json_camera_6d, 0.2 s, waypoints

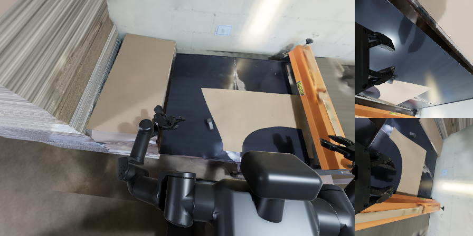R 809 110 830, -19 -37 91, 97 -22 11, 54. L 27 41 1089, 50 8 86, 69 -64 -34, 56. Camera 1054, 0 -43 -90
{"right": {"position": [0.809, 0.110, 0.830], "rotation": [-0.163, -0.901, -0.401, 0.969, -0.223, 0.108], "gripper": 0.054}, "left": {"position": [0.027, 0.041, 1.089], "rotation": [-0.527, -0.764, 0.372, 0.690, -0.640, -0.337], "gripper": 0.056}}

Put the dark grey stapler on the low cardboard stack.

{"right": {"position": [0.809, 0.110, 0.830], "rotation": [-0.163, -0.902, -0.400, 0.969, -0.223, 0.107], "gripper": 0.055}, "left": {"position": [0.038, 0.031, 1.062], "rotation": [-0.373, -0.845, 0.383, 0.839, -0.483, -0.249], "gripper": 0.056}}
